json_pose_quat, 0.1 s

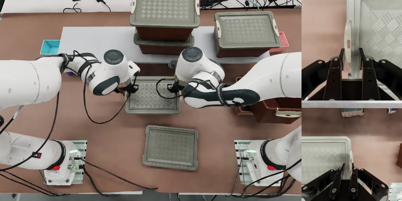R 300 -97 147, -1 0 -100, -2 -100 0, 28. L 304 180 142, -1 2 -100, -2 -100 -2, 28. Camera -43 32 1036, 32 2 -95, 0 -100 -3
{"right": {"position": [0.300, -0.097, 0.147], "rotation": [0.002, -1.000, 0.010, 0.006], "gripper": 0.028}, "left": {"position": [0.304, 0.180, 0.142], "rotation": [0.008, -1.000, 0.010, 0.006], "gripper": 0.028}}

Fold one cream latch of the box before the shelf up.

{"right": {"position": [0.301, -0.095, 0.146], "rotation": [0.004, -1.000, 0.010, 0.000]}, "left": {"position": [0.304, 0.176, 0.143], "rotation": [0.002, -1.000, 0.007, 0.001]}}
